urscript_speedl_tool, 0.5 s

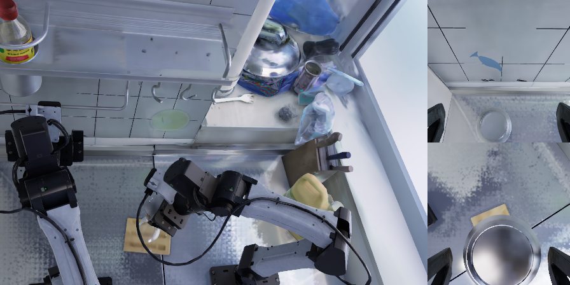R 122 921 398, -45 88 18, 38 1 92, 85. L -148 804 489, -13 56 82, 99 -1 17, 98. Camera 1120, 23 81 54, 96 -27 0

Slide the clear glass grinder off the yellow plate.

speedl(in_tool([0.000, -0.001, 0.023, 0.00, 0.00, 0.00]), a=5) # right
rq_move(35) # right
speedl(in_tool([0.000, 0.000, 0.000, 0.00, 0.00, 0.00]), a=5) # left
rq_move(0) # left
